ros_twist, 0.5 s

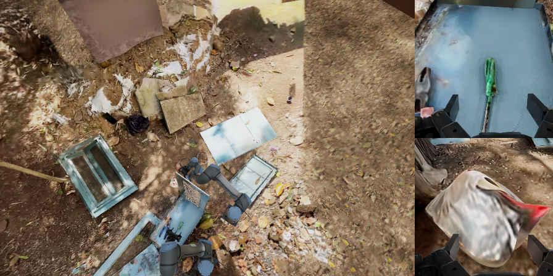R 734 -327 40, 26 77 -58, 95 -32 0, 87. L 403 168 174, 8 -65 -75, -100 -8 -4, 87. Camera 129 15 2518, 22 -35 -91, -85 -53 0

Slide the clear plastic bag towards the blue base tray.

right_twist: {linear: {x: 0.005, y: 0.058, z: 0.004}, angular: {x: 0.07, y: -0.03, z: 0.00}}
right_gripper: {position: 0.088}
left_twist: {linear: {x: 0.000, y: 0.000, z: 0.000}, angular: {x: 0.00, y: 0.00, z: 0.00}}
left_gripper: {position: 0.088}
